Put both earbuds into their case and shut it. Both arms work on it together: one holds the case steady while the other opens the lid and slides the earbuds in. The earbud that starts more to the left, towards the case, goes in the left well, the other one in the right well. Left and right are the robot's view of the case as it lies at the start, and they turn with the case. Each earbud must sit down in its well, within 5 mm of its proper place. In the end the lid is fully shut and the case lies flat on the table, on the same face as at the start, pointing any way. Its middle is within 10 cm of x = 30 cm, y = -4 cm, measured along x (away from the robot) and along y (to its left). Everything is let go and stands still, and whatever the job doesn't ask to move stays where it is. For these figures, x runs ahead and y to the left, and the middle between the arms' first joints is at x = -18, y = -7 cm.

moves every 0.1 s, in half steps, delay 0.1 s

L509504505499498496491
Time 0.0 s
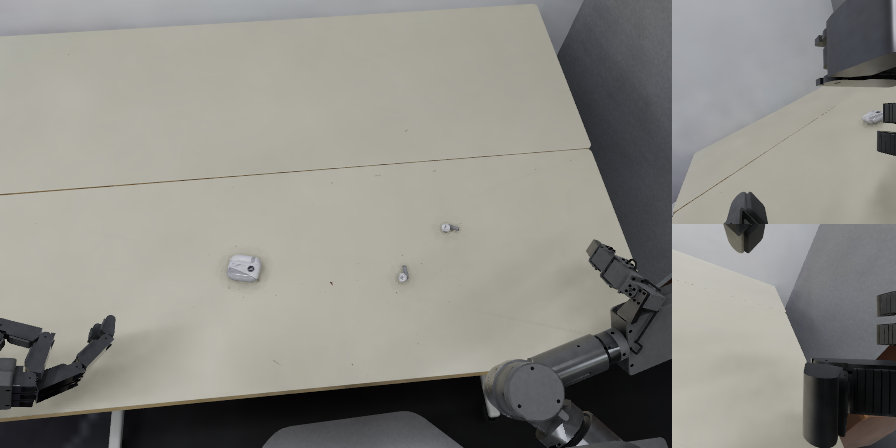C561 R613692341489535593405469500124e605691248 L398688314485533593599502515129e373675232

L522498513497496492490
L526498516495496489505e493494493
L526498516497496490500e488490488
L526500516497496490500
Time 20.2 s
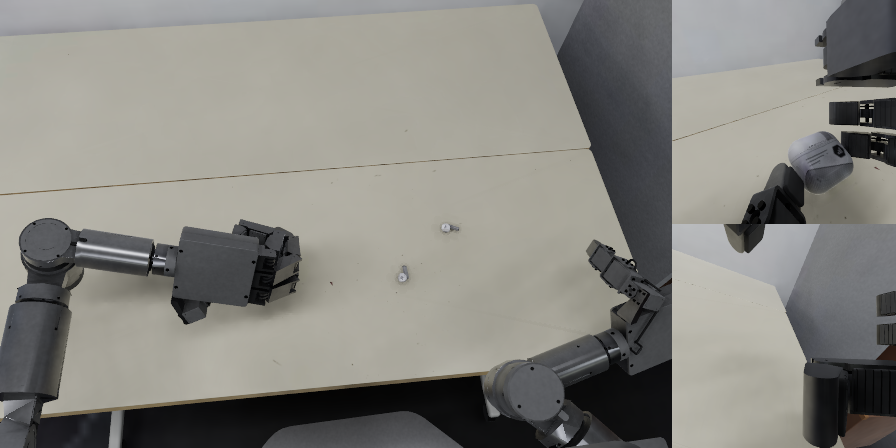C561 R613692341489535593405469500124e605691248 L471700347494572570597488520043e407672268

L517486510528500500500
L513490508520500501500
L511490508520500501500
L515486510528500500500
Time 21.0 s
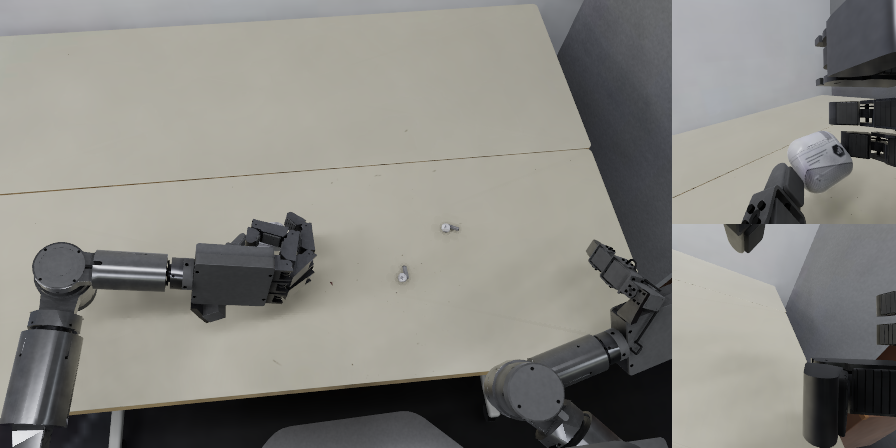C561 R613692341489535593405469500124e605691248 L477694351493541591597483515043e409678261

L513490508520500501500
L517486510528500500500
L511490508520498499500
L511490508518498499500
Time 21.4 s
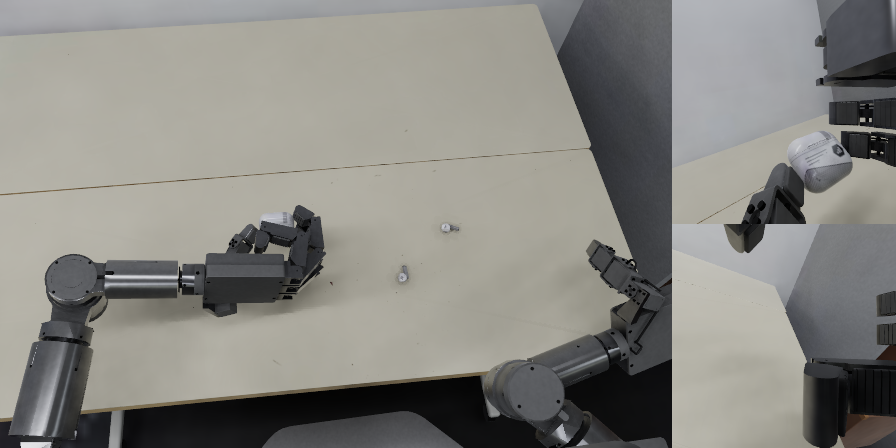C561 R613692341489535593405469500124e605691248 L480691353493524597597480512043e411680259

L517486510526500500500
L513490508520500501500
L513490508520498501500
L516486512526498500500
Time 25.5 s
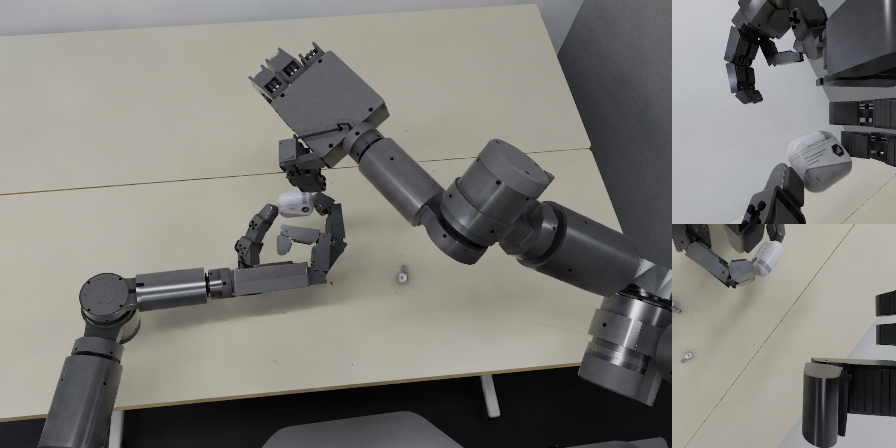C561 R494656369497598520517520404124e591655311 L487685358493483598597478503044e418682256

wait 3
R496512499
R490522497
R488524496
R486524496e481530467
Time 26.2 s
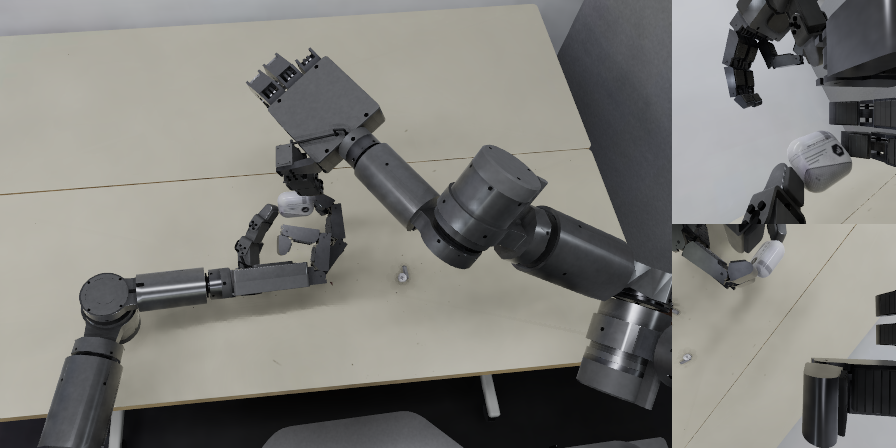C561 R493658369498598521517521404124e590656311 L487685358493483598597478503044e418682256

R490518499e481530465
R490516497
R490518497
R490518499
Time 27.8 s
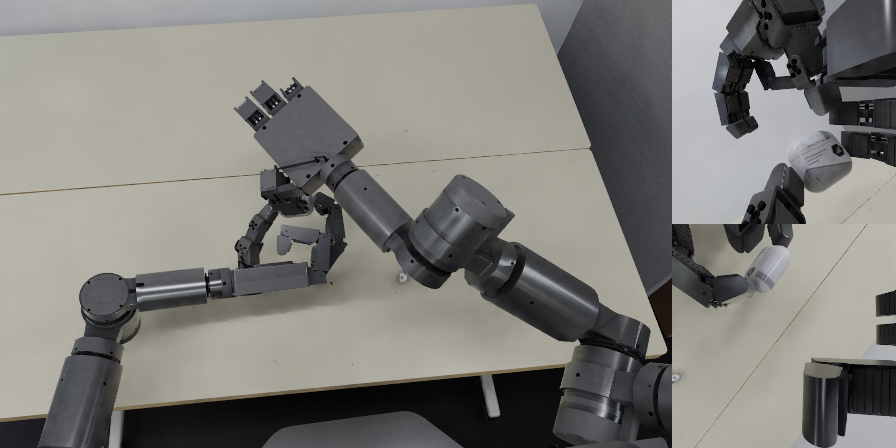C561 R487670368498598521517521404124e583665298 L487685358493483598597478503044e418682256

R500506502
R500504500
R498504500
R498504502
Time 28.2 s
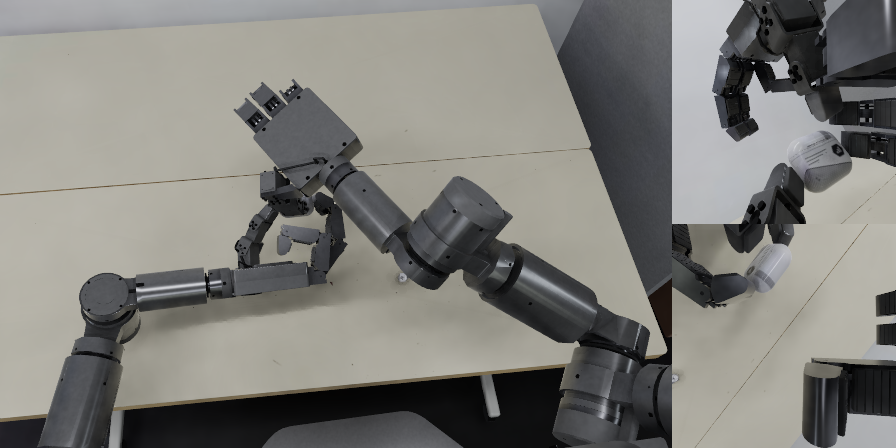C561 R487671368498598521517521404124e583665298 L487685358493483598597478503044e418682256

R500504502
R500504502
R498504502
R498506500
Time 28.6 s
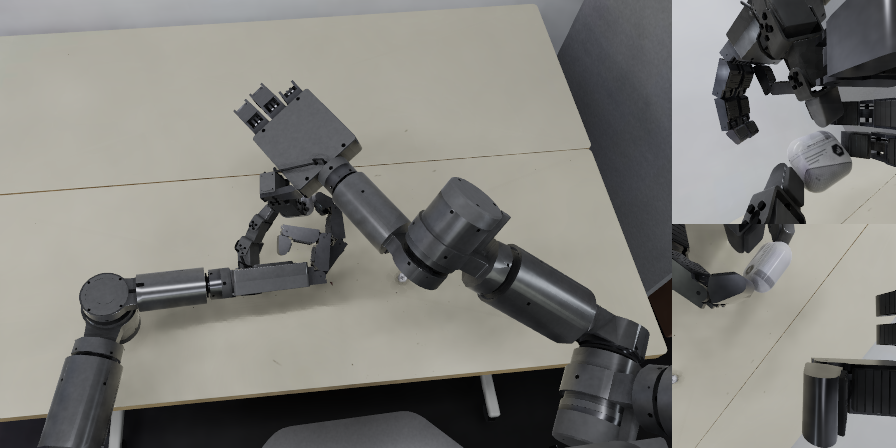C561 R487672369498598521517521404124e583666298 L487685358493483598597478503044e418682256

R498504500
R500504502
hold
hold
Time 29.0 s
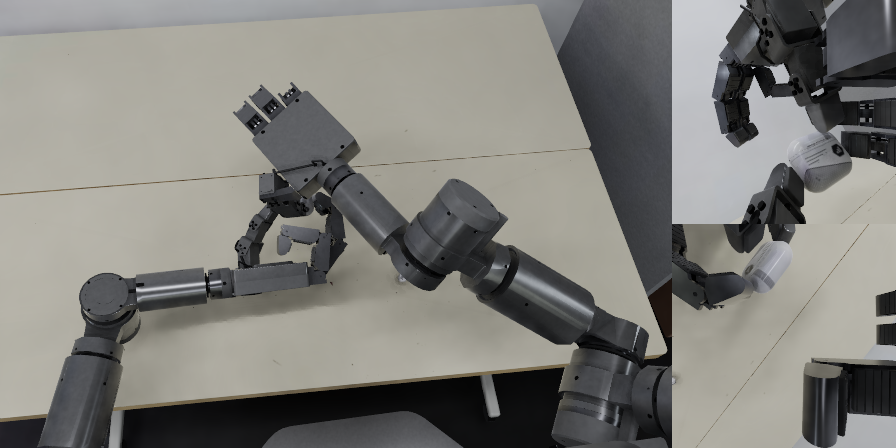C561 R486673369498598521517521404124e583666297 L487685358493483598597478503044e418682256

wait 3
R495504505
R492508511
R494506513
R496504514
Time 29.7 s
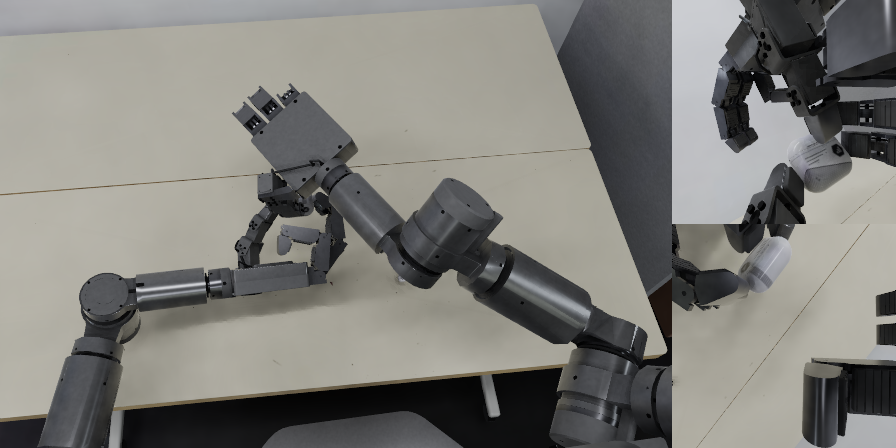C561 R485675370498598520517520404124e582665297 L487685358493483598597478503044e418682256

R499502510
R499502508
R499502504
hold
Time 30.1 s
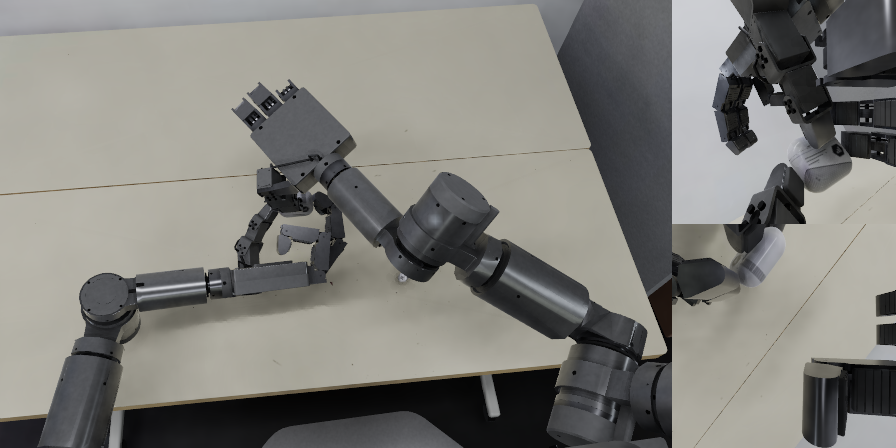C561 R485675372497598520517520404124e581664298 L487685358492483598597478504044e418682256

R500498502
R499494506
R499494506
R499496506
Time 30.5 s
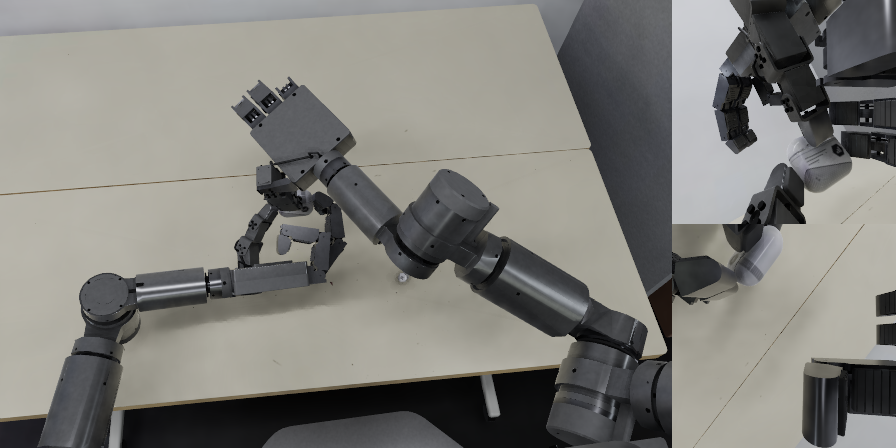C561 R485675373497598520517520404124e581663299 L487685358492483598597478504044e418682256

R499496506e504490515
R499496506e506488515
R501496510
R501496510
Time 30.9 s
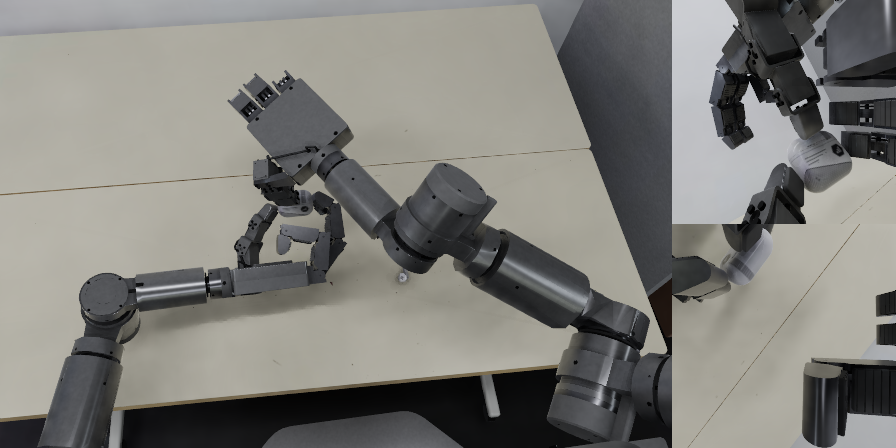C561 R484673374497598520517520404124e581661301 L487685358492483598597478504044e418682256

R499498510
R499498510
R499498510
R498500512
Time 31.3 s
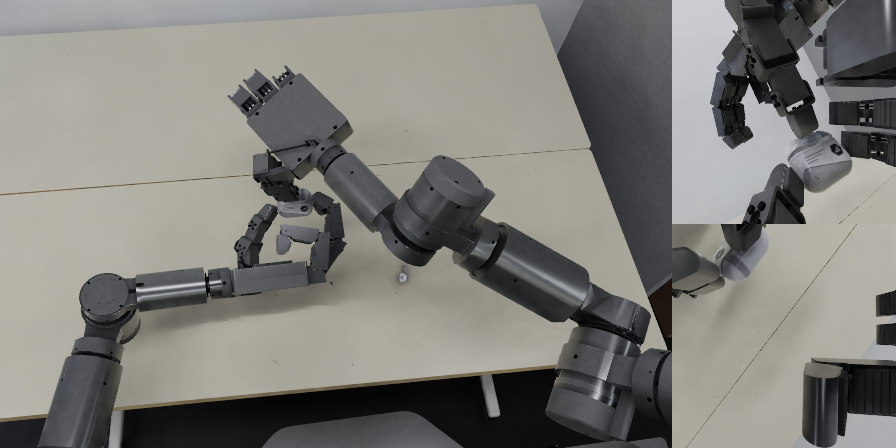C561 R483672376496598520517520404124e581660302 L487685359492483598597478504044e418682256

R498500512
R498500512
R500502512
R500502512e504486515
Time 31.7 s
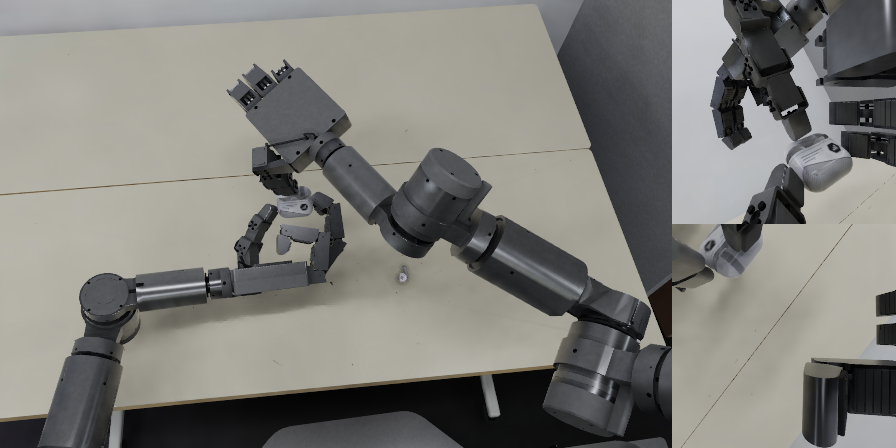C561 R483672378496598520517520404124e580658303 L487685359492483598597478504044e418682256

R498502512e504484515
R500504512
R499506510
R499506510
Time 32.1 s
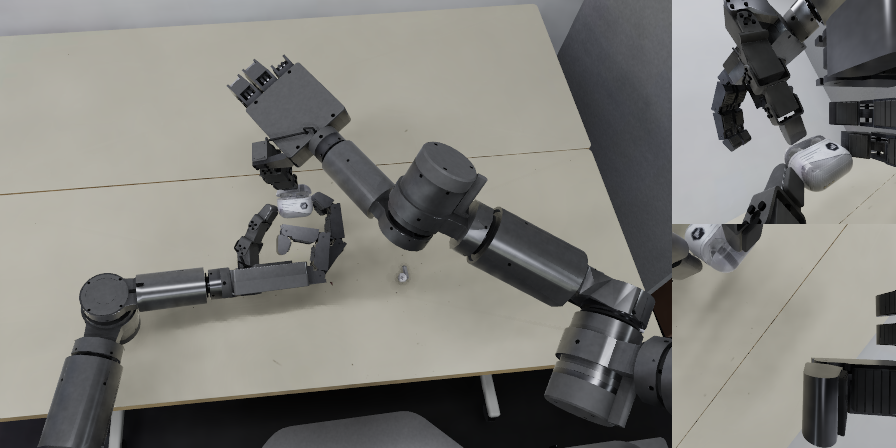C561 R483673381496598520517521404124e581656305 L487685358492483598597478504044e418682256

R499506510
R499508510
R499510508
R499510506
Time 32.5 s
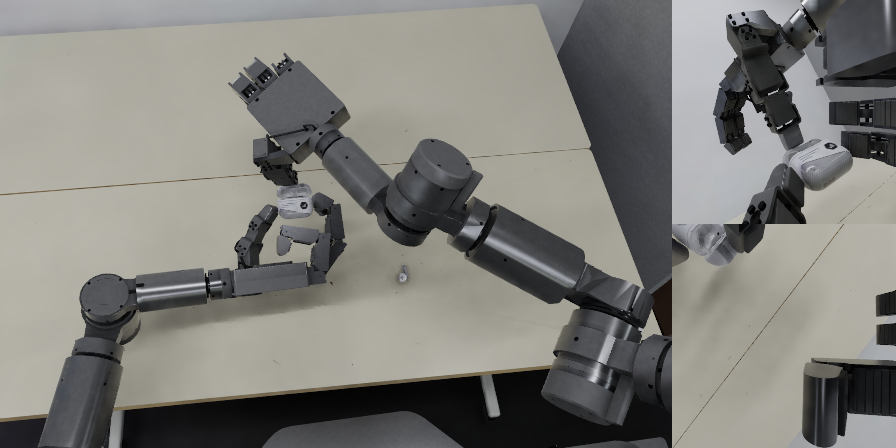C561 R483675383497598520517521404123e580655305 L487685358492483598597478504044e418682256

R500496498
R501484490e510494514
R502480488e512492516
R502476488
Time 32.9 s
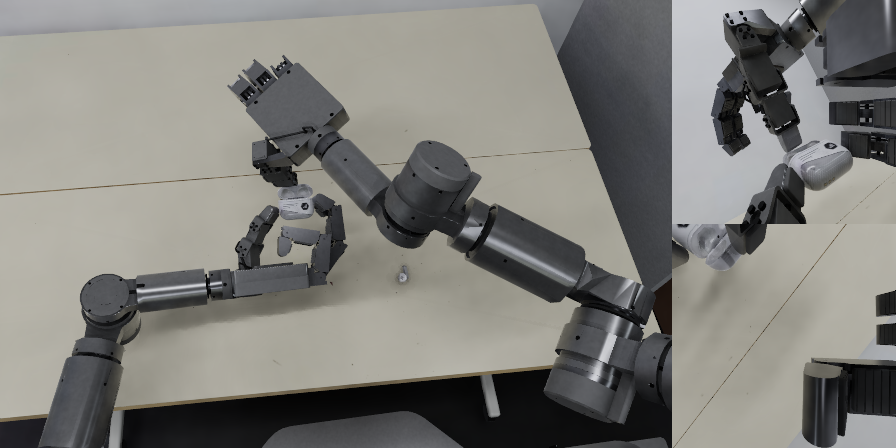C561 R483674382497598520517520404122e580654306 L487685358493483598597478503043e418682256

R503476490
R503486494
hold
hold
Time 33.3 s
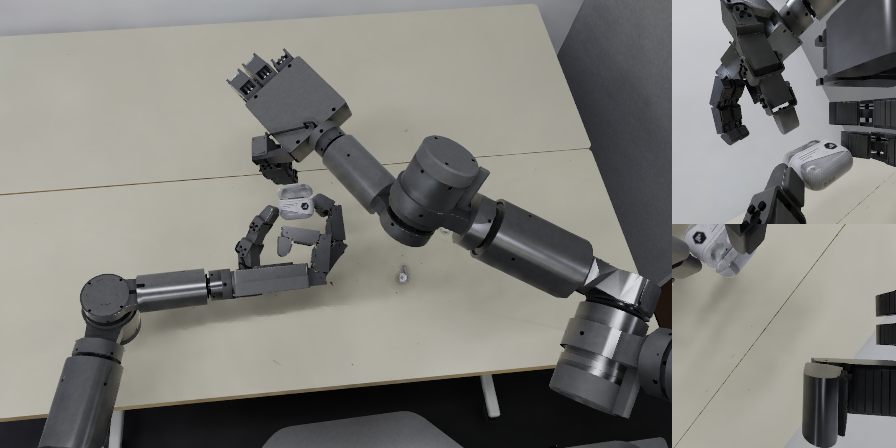C561 R483670381497598520517520404122e582654307 L487685358493483598597478503043e418682256

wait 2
R501502496
R501504492
R501502492
R501504492
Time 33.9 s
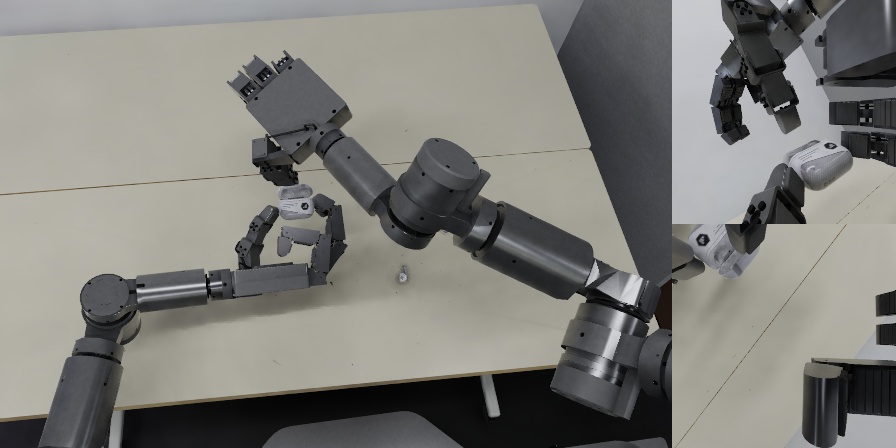C561 R483670380497598520517521404122e582654307 L487685358493483598597478503043e418682256

R501504494
R503504496
R500502498
R500504498
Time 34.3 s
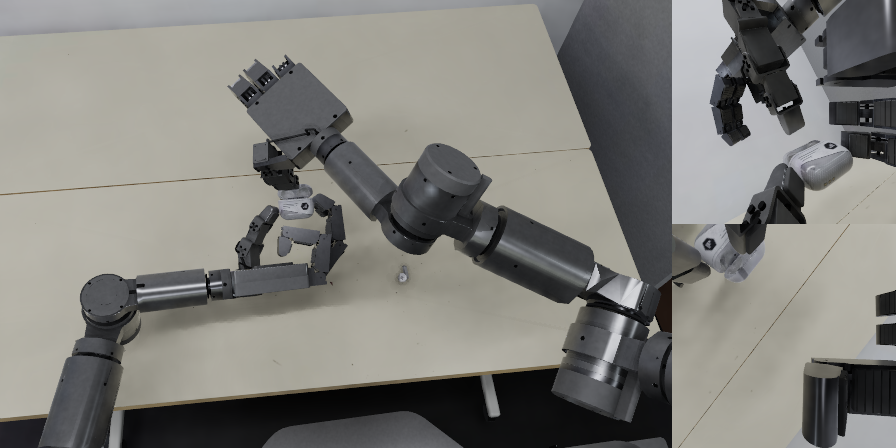C561 R484671379497598520517520404122e582655307 L487685358493483598597478503043e418682256

R501504496
R501504496
R501504496
R500504498
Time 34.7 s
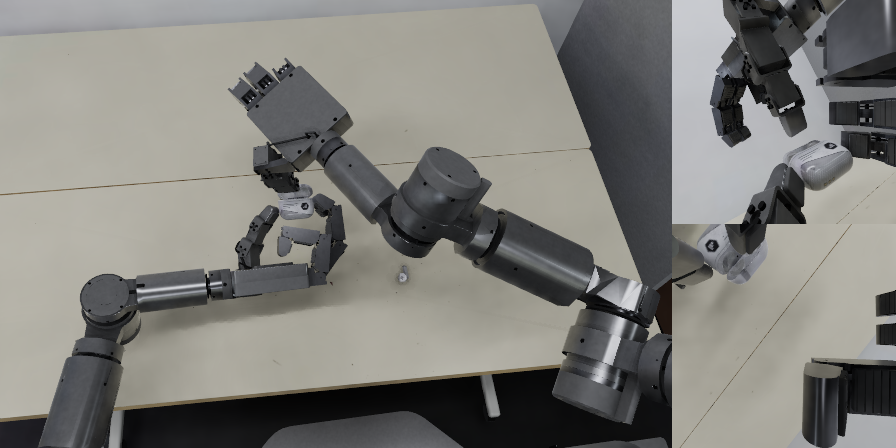C561 R484671378497598520517521404122e583656306 L487685358493483598597478503043e418682256

R500504498
R501504496e497510490
R500504498e495510489
R500504500
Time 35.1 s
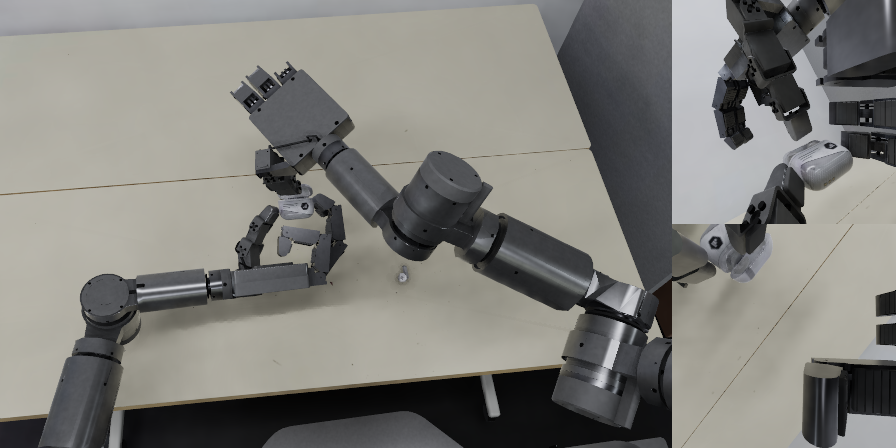C561 R485673378498598520517520404122e583657305 L487685358493483598597478503043e418682256

R500504500
R500506500
R500504502
hold
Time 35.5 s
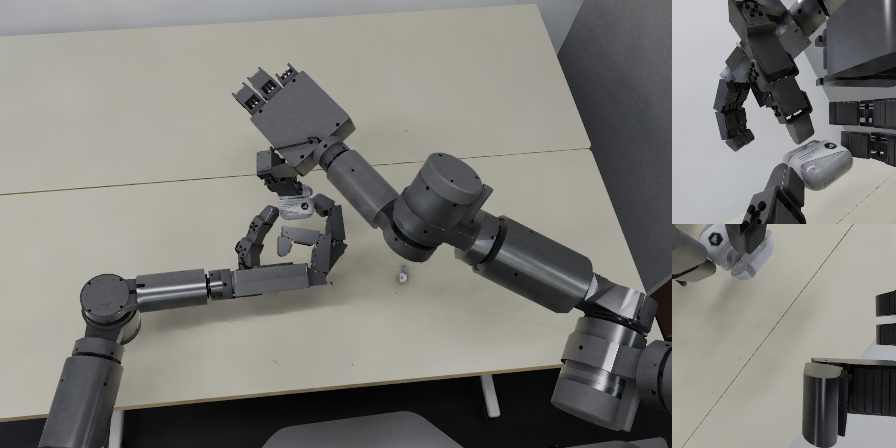C561 R485674378498598521517521404122e583658304 L487685358493483598597478503043e418682256

hold
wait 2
R498504500
R498508500
R500508502
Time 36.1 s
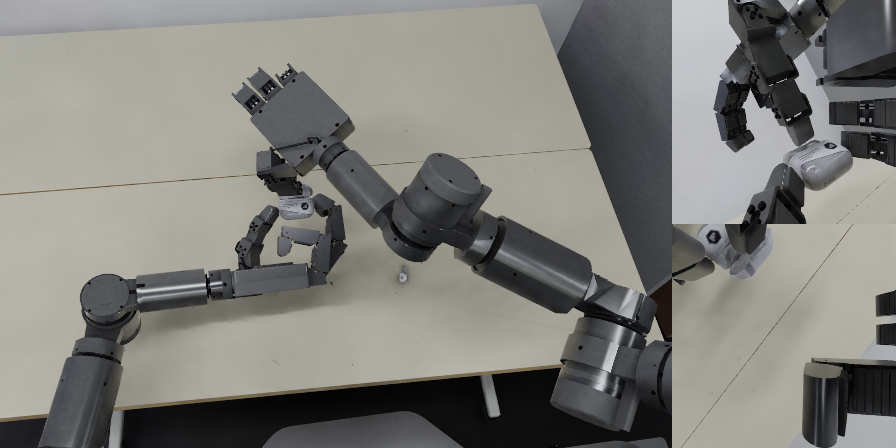C561 R485674378498598521517521404122e582658304 L487685358493483598597478503043e418682256

R499508504
R499504506
R499502508
R499502508
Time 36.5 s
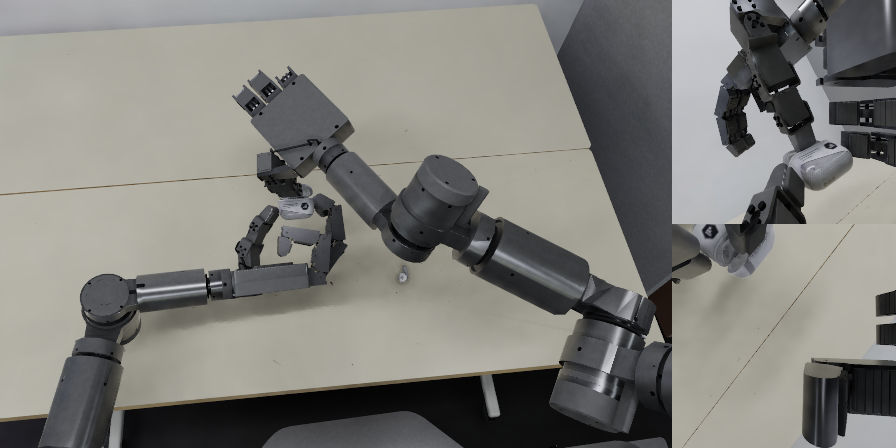C561 R484676379498598521517521404122e582659304 L487685358493483598597478503043e418682256

R501500508
R501502510
R499504510
R499502508
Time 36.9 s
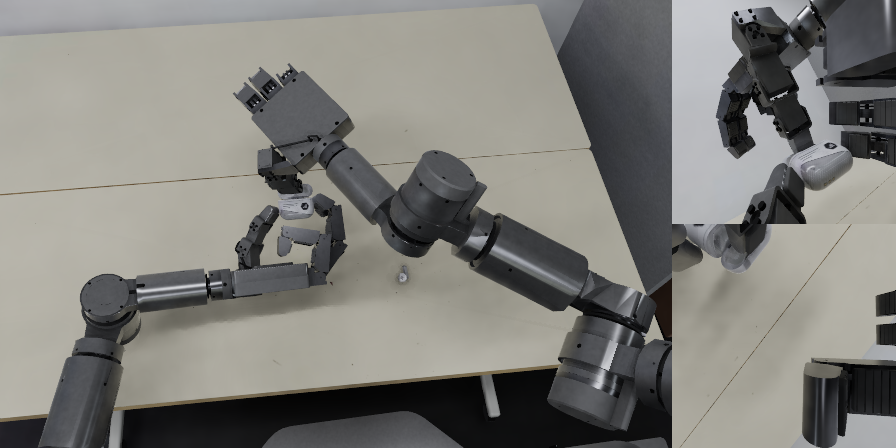C561 R484677381498598520517521404122e582658304 L487686358493483598597478503043e418682256

R499502508
R499504508
R499504508
R501504506
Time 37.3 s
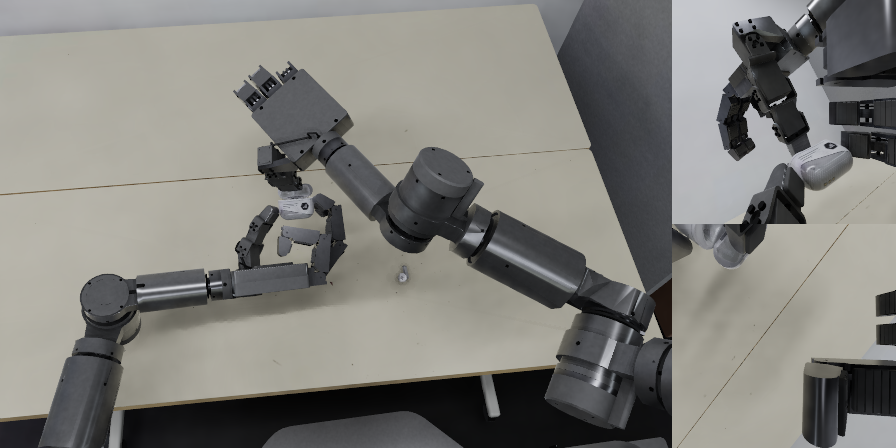C561 R484677382498598520517521404122e581657305 L487686358493483598597478503043e418682256

R501504504e505492509
Re505492509
hold
R500492498
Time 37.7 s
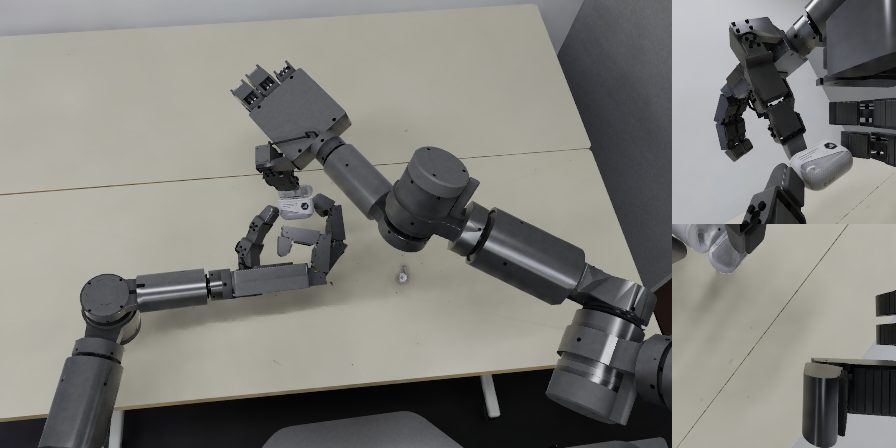C561 R483677383496598520517520404122e581655306 L487686358493483598597478503043e418682256

R499482494
R499476492
R499474490
R501476490
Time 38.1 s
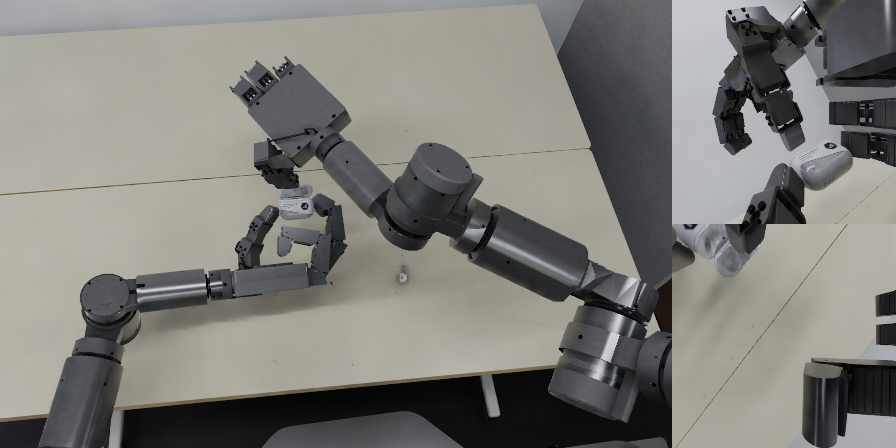C561 R483674381497598520517520404122e581655307 L487686358493483598597478503043e418682256

R501488494
hold
hold
hold
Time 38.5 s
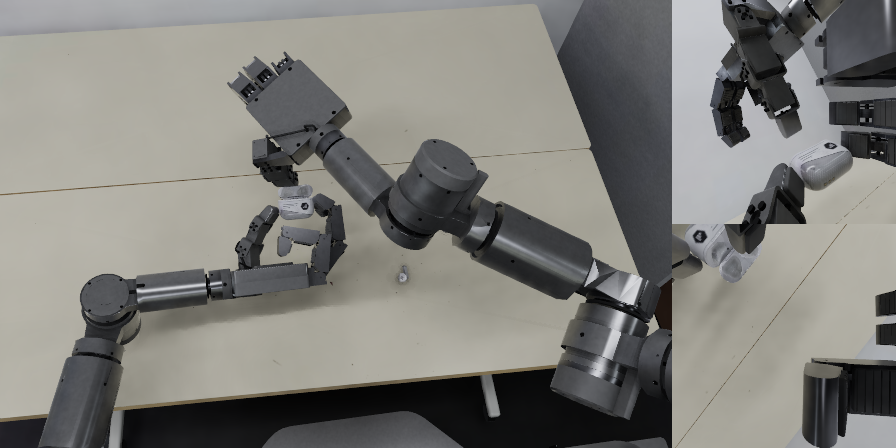C561 R483671380497598520517521404122e582654307 L487686358493483598597478503043e418682255

R504498503 L488502496
R508494501 L477502493
R510494501 L473502492
R510496501 L473504492
R510496501 L475504492
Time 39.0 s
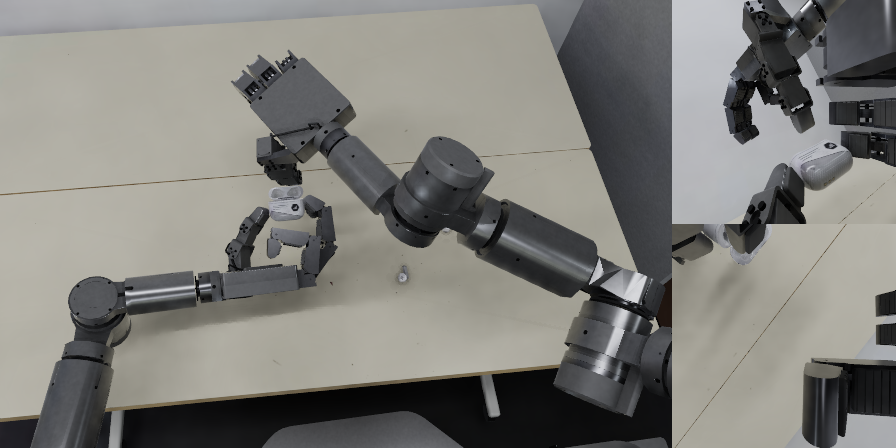C561 R485671381497598520517520404122e583654308 L484685357492483598597477504043e416682254

R510494501 L475502490
R510494501 L473502490
R506496501 L481502493
R512496502500500500493e507510495 L483498491508500501500
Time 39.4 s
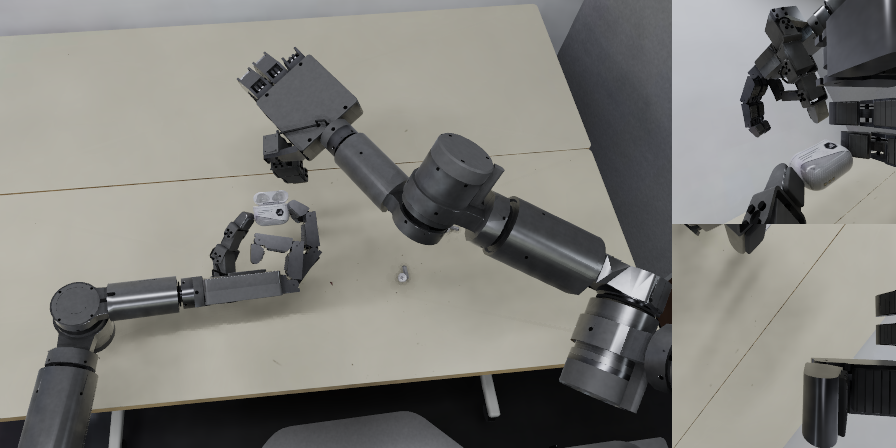C561 R487669381497598520517520404122e586655309 L477686355492483598597477503043e412683252

R520496501500500500493e513514496 L479496489514500502500
R520496499 L475498488514500502500
R518498501 L481498491512500502500
R520498501500500500480 L487494490516500502500
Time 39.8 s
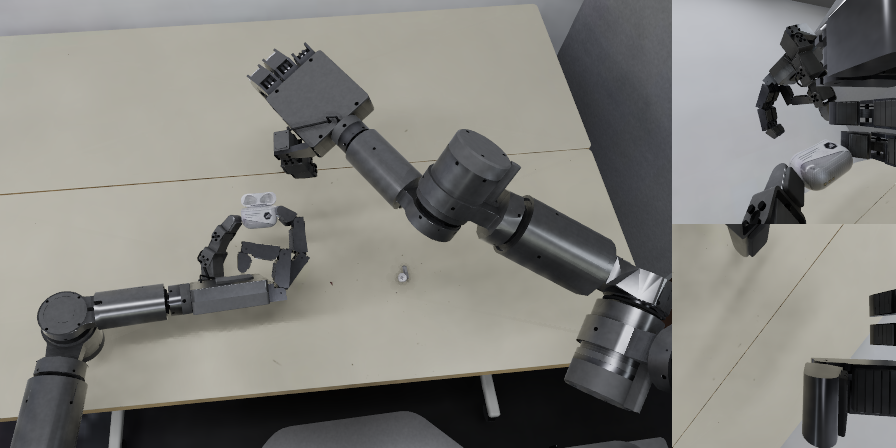C561 R491668381497598521517521404114e588656309 L473685353493473596598478501043e410684249

R524496499500500500480 L490488488522500503500
R526498500500500500506 L491490491522500503500
R528500500500500500482 L491490491522500503500
R528502500500500500482 L492488489522500503500
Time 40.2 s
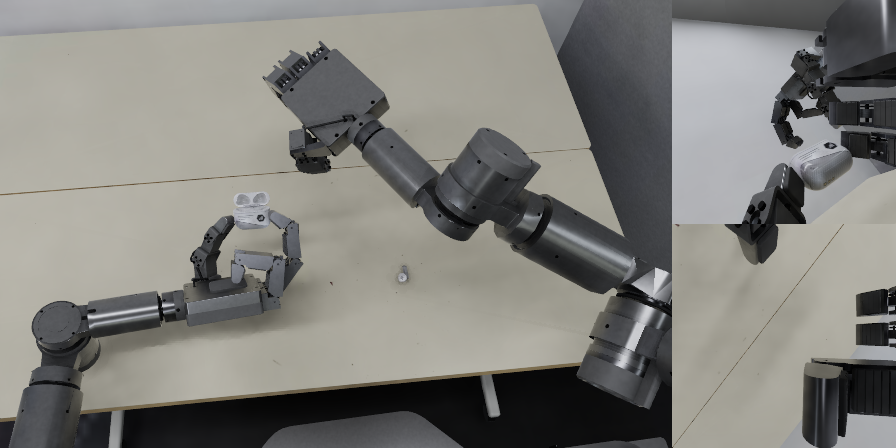C561 R496667381497598521517521404083e593658310 L471682350495457590598481497043e410685247

R526502500 L491490491520500503500
R524504499500500500483e517516492 L491490491520500503500
R522508499500500500482e515518492 L491490491520500503500
R519508497 L493492493518500503500
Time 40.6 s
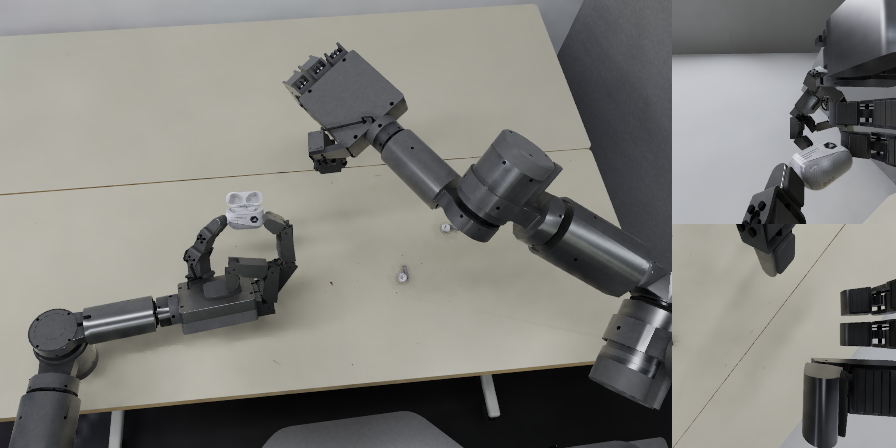C561 R502668381497598521517521404054e598660310 L469679348496443582599484494043e409685245

R516504498 L495494495514500502500
R516506498500500500488 L495494493512500500500
R514508498500500500488 L495494493512500500500
R512508498 L495494495510500501500
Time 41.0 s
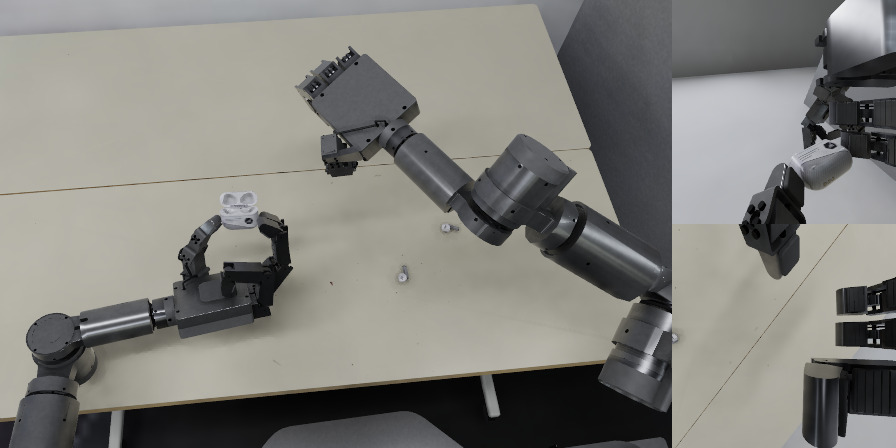C561 R505669381497598521517521404043e602662310 L468678347497433575599486492043e410686244

R510506499 L495494495510500501500
R510506499 L497496495510500501500
R508506499 L496496497508500501500
R506506499 L496496497506500501500
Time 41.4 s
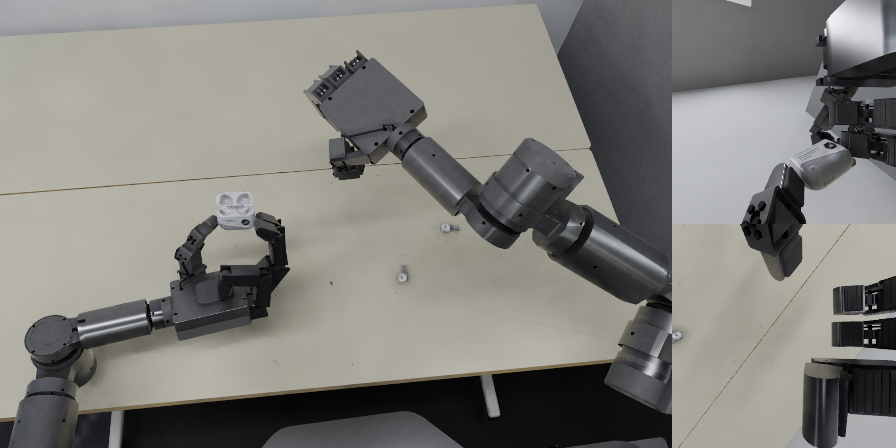C561 R507670381497598521517521404040e604663309 L467676346498428569599488491043e410686244

R506504499500500500488 L498498498506500501500
R506504499500500500488 L498498498506500501500
R504504499 L498496498506500501500
R504504499 L498496498
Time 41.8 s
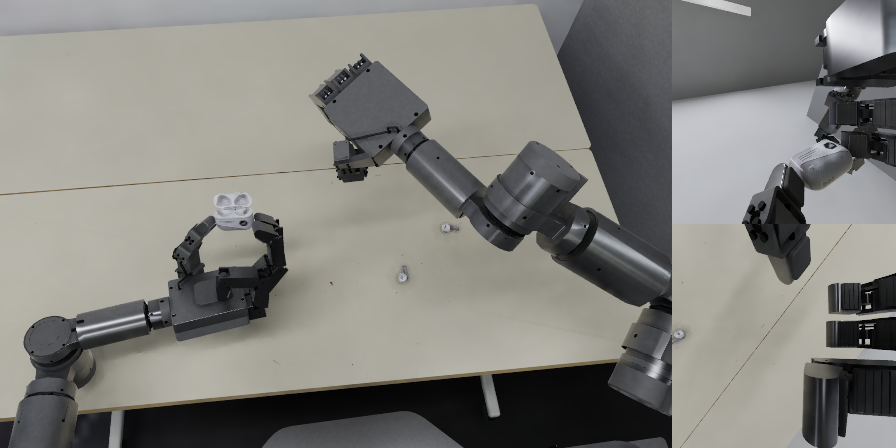C561 R509671380497598521517521404027e605664309 L467676345498425566599489490043e410686244

R504504499 L498498500504500501500
R504504499 L498498498506500501500
R504502501 L498498498
R504504501 L498498498504500501500
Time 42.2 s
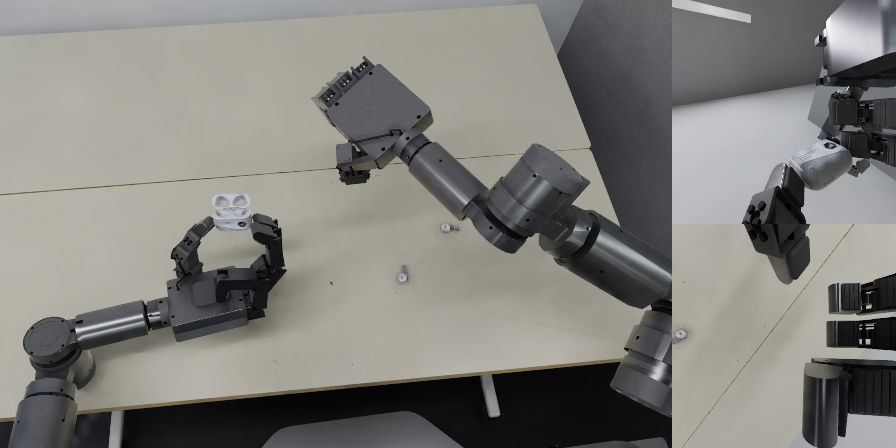C561 R509672380497598520517521404028e606665309 L466676345499423564599490490043e410686244

R504504499
R504502499 L498498500504500501500
R502502500 L498498498
R502504500 L498498498504500501500
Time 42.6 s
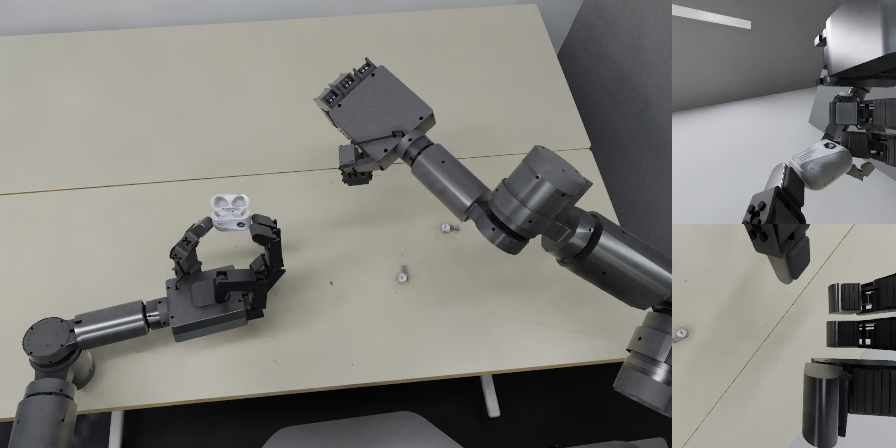C561 R510673380497598521517521404028e607665308 L466675344499421561599491490043e410686245

R504504499
R504504499 L498498500504500501500
R504502499 L498498498
R502502500 L498498500
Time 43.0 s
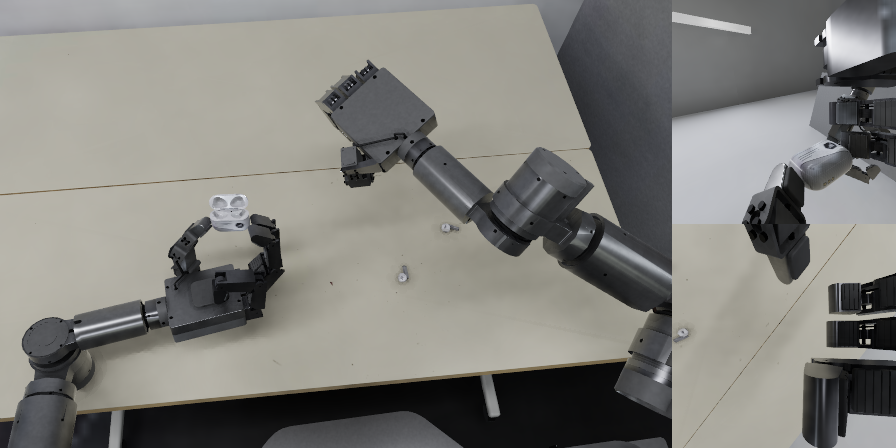C561 R511674380497598520517521404028e607666308 L466675344500419559599492489043e410686245

R500502500
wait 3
R501506496e501504496
R503524482498498502500e505522480
R505544464497498504500e509546455
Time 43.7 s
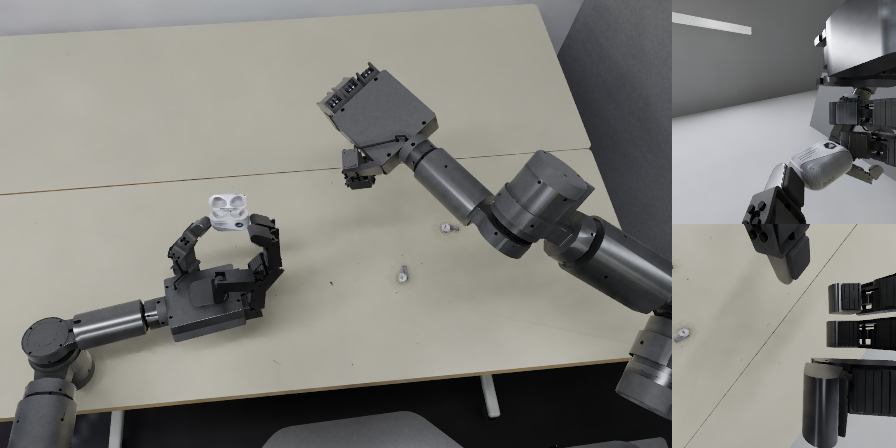C561 R511674379497598521517521404028e608666308 L465675344499419558599492489043e410686245

R512564447495498505500e512562431
R519574436495498507500e517570411
R527578427495500509500e521570396
R535578422495504507500e523562384
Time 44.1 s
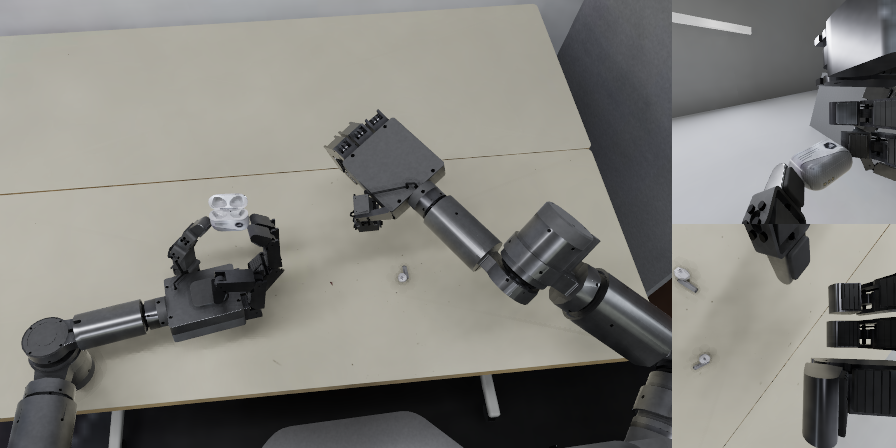C561 R514686369492598518518519403028e611679294 L465675344499419558599492489043e410686245

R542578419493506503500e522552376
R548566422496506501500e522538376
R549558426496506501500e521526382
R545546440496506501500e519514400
